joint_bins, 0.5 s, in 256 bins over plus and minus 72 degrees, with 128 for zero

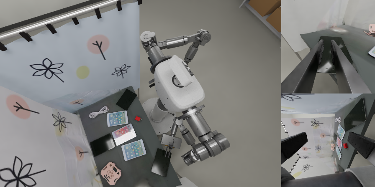R joints 163 111 -132 121 -32 53 -113, 60 -196 216, 99 7 -12, -12 0 -99, 94. L joints -83 -75 -6 117 83 -132 87, 193 405 65, 64 71 -29, 75 -66 5, 16. Camera 346 200 1302, -14 -31 -94, -90 43 0

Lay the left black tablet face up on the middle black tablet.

128 128 128 128 128 128 128 255 139 125 134 107 140 132 41 119
